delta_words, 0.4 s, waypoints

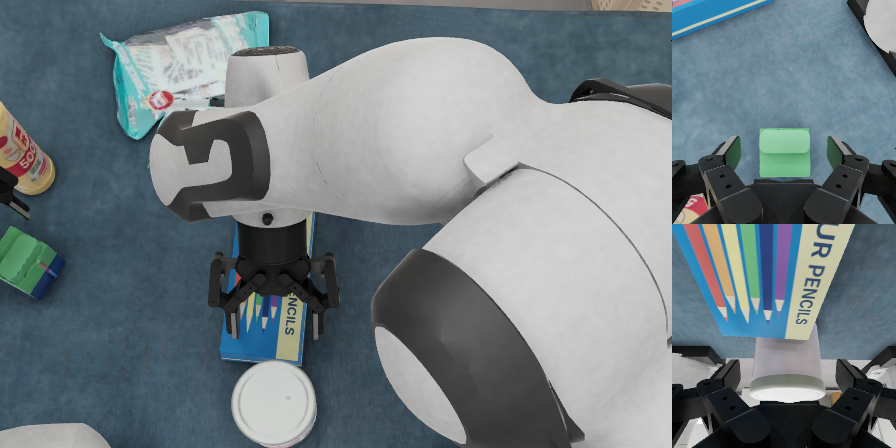R -70 930 176, 0 71 -71, 100 0 -1, 85. L -388 890 270, 34 92 -18, -48 0 -88, 77. Camera 1027, 0 95 31, 100 0 0

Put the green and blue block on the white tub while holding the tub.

R right 1 down 35 near 45 tipaway 0 L left 5 down 75 away 2 ccw 1 close 1
